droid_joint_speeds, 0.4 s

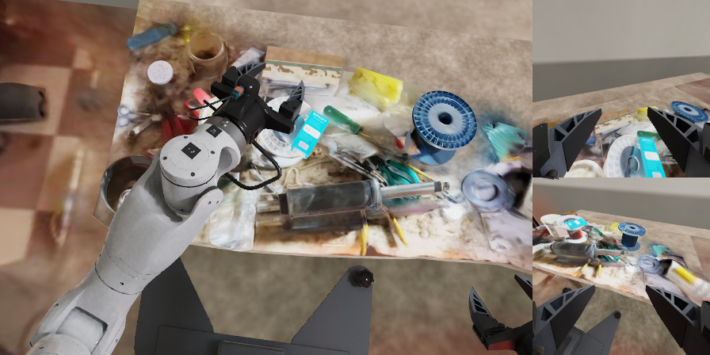R joints 4 49 -31 -121 49 8 33, 259 -417 153, 75 30 -60, 38 -93 1, 80. L joints 71 -79 -62 -109 -32 49 17, 559 -4 253, 85 -40 -34, -41 -91 6, 80. Camera 164 -32 977, 29 4 -96, 13 -99 0

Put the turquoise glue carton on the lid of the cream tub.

[0.00, 0.00, 0.00, 0.00, 0.00, 0.00, 0.00, 0.00, -0.25, 0.07, 0.61, 0.09, -0.69, -0.01, 0.89, 0.00]
